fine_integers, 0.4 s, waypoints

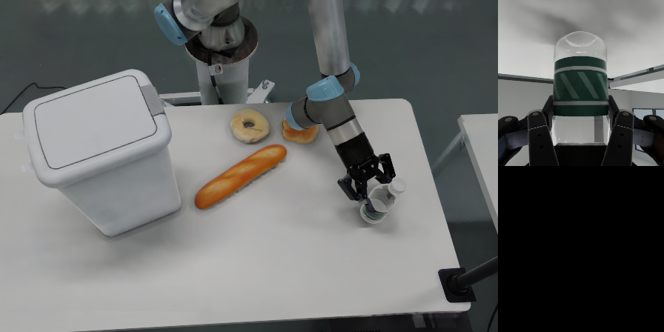R 388 622 81, 46 73 -50, -85 53 0, 58. Camera 880 498 965, -44 -20 -88, -43 91 1
38817,62188,8059,-10453,18880,6034,5757

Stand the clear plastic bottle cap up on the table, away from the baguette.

38805,62240,8078,-10468,18867,6008,8711
